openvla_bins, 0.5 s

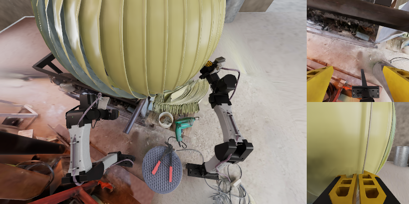R 291 -231 577, -36 -91 21, 93 -34 12, 0. L -292 69 657, 9 3 100, 99 9 -10, 94. Camera 887, -6 -49 -87

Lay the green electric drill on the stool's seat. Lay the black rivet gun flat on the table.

154 140 125 126 129 130 0 128 128 128 128 128 128 255
